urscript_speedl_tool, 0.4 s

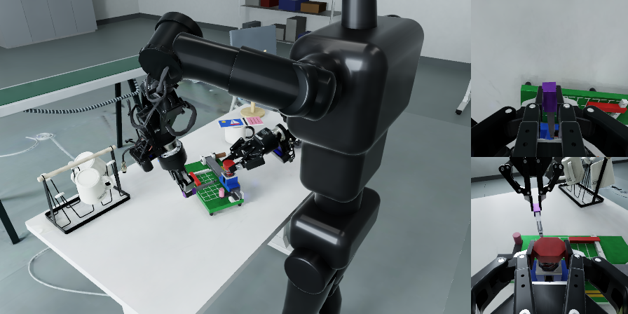R -21 592 930, -83 37 -42, -46 -1 89, 43. L -141 615 830, 20 97 16, -58 -1 81, 16. Camera 704, 0 52 86, 100 0 0

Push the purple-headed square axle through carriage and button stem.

speedl(in_tool([-0.004, 0.001, 0.002, 0.00, 0.00, 0.00]), a=5) # right
rq_move(255) # right
speedl(in_tool([-0.039, 0.054, 0.013, 0.05, -0.01, 0.25]), a=5) # left
rq_move(255) # left
